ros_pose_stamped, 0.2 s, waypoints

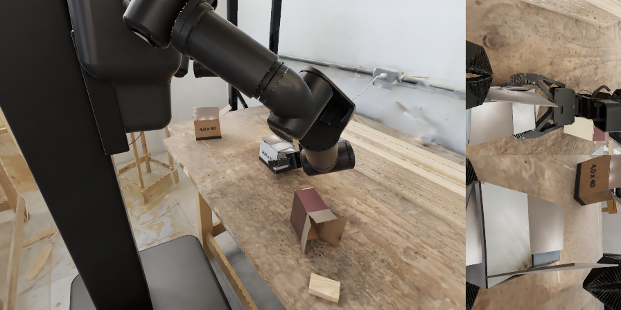R 419 -39 30, 2 85 -53, 100 -2 0, 78. L 482 36 138, -1 -76 -65, -100 1 1, 0. Camera -114 -754 576, 37 78 -51, 90 -43 0
right_pose: {position: {x: 0.4188, y: -0.0390, z: 0.0297}, orientation: {x: -0.625, y: -0.614, z: -0.344, w: 0.338}}
right_gripper: {position: 0.0781}
left_pose: {position: {x: 0.4816, y: 0.0359, z: 0.1384}, orientation: {x: 0.640, y: -0.643, z: 0.293, w: 0.300}}
left_gripper: {position: 0.0000}

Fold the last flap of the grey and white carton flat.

right_pose: {position: {x: 0.4184, y: -0.0384, z: 0.0297}, orientation: {x: -0.625, y: -0.613, z: -0.344, w: 0.339}}
right_gripper: {position: 0.0718}
left_pose: {position: {x: 0.4550, y: 0.0263, z: 0.1484}, orientation: {x: 0.637, y: -0.646, z: 0.294, w: 0.303}}
